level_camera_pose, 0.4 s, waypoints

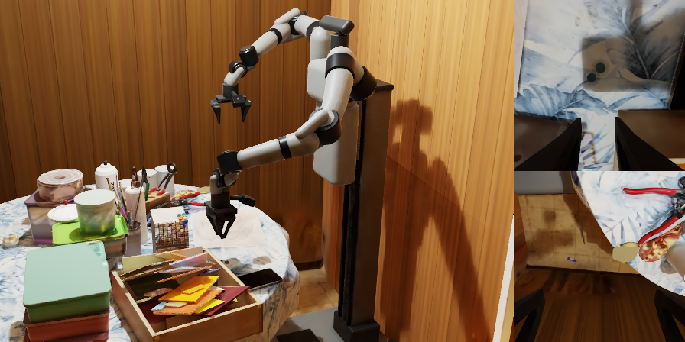R -95 575 2128, 0 100 0, -94 0 -33, 89. L -108 785 1608, -1 100 -2, 48 -1 -87, 28. Camera 889, 0 34 94, 100 0 0
R476644782500600500406500467089 L473696652499600498548499413028

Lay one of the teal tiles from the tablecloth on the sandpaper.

L473714653499600500539501408028
